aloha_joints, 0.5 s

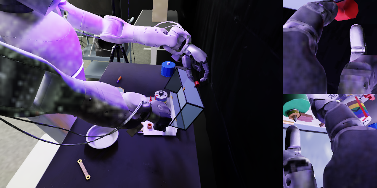R joints 110 -31 -50 87 -58 -19 -7, 519 -74 126, 2 36 -93, -100 -7 -5, 27, tips -48 -74 194, -46 -113 199, -27 -77 97, -7 -80 92, 12 -87 82. L joints 75 -17 39 41 -114 23 7, 681 99 218, 8 -50 -86, 99 10 3, 24, tips -46 75 189, -44 111 194, -27 81 97, -7 82 90, 12 88 79. Camera 516 -567 653, -10 77 -63, 99 13 0
[1.315, -0.305, 0.679, 0.707, -1.983, 0.403, 0.116, 0.25, -0.046, 0.075, 0.189, -0.044, 0.111, 0.194, -0.027, 0.081, 0.097, -0.007, 0.082, 0.090, 0.012, 0.088, 0.079, 1.922, -0.536, -0.871, 1.524, -1.010, -0.335, -0.124, 0.29, -0.048, -0.074, 0.194, -0.046, -0.113, 0.199, -0.027, -0.077, 0.097, -0.007, -0.080, 0.092, 0.012, -0.087, 0.082]

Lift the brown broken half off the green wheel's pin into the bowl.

[1.029, -0.602, 0.816, 1.408, -1.838, 0.520, -0.211, 0.28, -0.046, 0.075, 0.189, -0.044, 0.111, 0.194, -0.027, 0.081, 0.097, -0.007, 0.082, 0.090, 0.012, 0.088, 0.079, 1.760, -0.355, -0.745, 1.358, -0.844, -0.397, -0.311, 0.29, -0.048, -0.074, 0.194, -0.046, -0.113, 0.199, -0.027, -0.077, 0.097, -0.007, -0.080, 0.092, 0.012, -0.087, 0.082]
